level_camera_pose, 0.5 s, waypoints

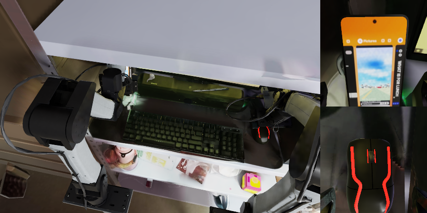R 397 653 409, 16 93 32, 99 -15 -6, 79. L -156 595 594, -2 32 95, 100 4 1, 95. Camera 718, 0 80 59, 100 -1 0
R599663352516593532599485494079 L461649398498532595600504501095

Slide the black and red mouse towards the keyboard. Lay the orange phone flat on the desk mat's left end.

R600671351516593532599486493080 L462651407498532595600504501096
